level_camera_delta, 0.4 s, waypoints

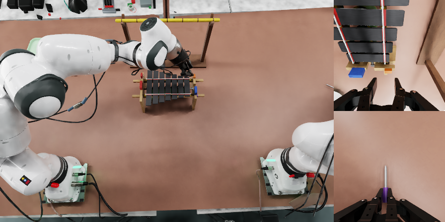R 948 1012 506, -33 91 26, 59 -1 80, 12. L 101 844 531, 49 87 0, -1 0 100, 40. Camera 1039, -2 93 36, 100 2 0

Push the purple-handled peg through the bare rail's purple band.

R438422562492520494488 L516545504500500499499
